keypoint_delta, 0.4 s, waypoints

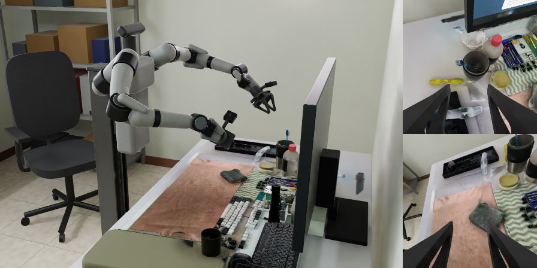R 99 649 1699, 27 50 82, 85 28 -46, 44. L 329 609 1997, 56 67 -49, -64 -1 -76, 49. Camera 863, 0 34 94, 100 0 0

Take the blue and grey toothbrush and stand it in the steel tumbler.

R500501500495499501503500497 L497494507501501499505499506
